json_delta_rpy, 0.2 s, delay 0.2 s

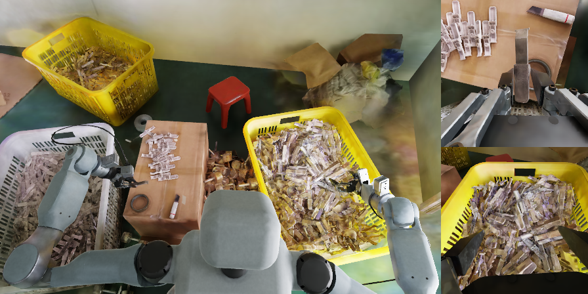R 425 -455 199, 76 30 -58, 38 -93 1, 101. L 365 436 146, 15 -35 -93, -97 -23 -7, 23. Camera -145 26 1205, 57 3 -82, 5 -100 0

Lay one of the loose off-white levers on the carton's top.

{"left": {"position": {"x": 7.8, "y": -10.6, "z": -8.4}, "rotation": {"roll": 0.5, "pitch": 0.2, "yaw": -1.7}, "grip": 0.00}}
